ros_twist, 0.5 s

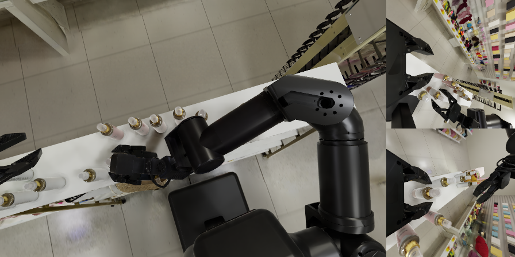R 331 262 103, 30 75 -59, 93 -37 0, 60. L 431 435 203, 43 -66 -61, -84 -55 0, 60. Camera 242 31 794, 17 -5 -98, -29 -96 0

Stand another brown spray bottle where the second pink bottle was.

right_twist: {linear: {x: -0.010, y: -0.049, z: 0.065}, angular: {x: 0.00, y: 0.00, z: 0.00}}
right_gripper: {position: 0.061}
left_twist: {linear: {x: 0.000, y: 0.000, z: 0.000}, angular: {x: 0.00, y: 0.00, z: 0.00}}
left_gripper: {position: 0.061}
